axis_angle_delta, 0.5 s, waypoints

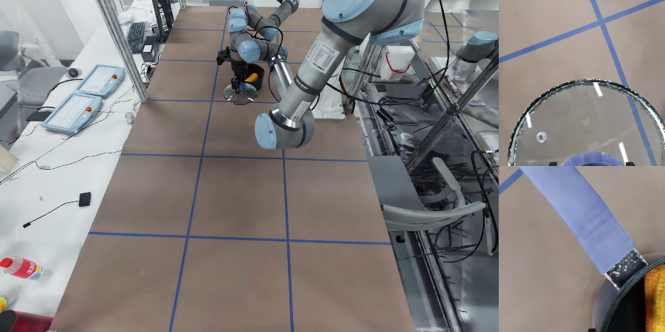R 448 -191 85, 0 0 -100, -75 66 0, 4. L 429 87 170, 0 0 -100, -35 -94 0, 63. Camera 353 1142 1000, 2 -57 -82, -100 -3 0

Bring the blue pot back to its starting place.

right position: -0.1 -0.2 -2.3; rotation: -0.85 0.42 -0.32 0.2; gripper: 0.0
left position: 0.0 0.0 0.0; gripper: 2.2
